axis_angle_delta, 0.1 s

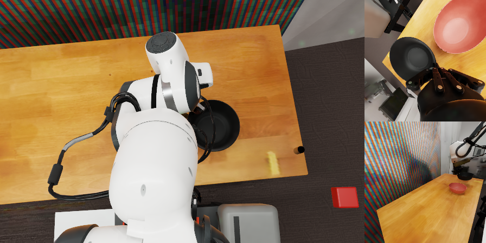R 517 -85 137, -17 -22 -96, 58 76 -28, 5. Camera 271 -50 1012, 23 0 -97, -1 -100 0

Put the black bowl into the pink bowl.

position: 0.2 1.9 0.4; rotation: 0.47 -0.88 0.09 0.5; gripper: 0.0
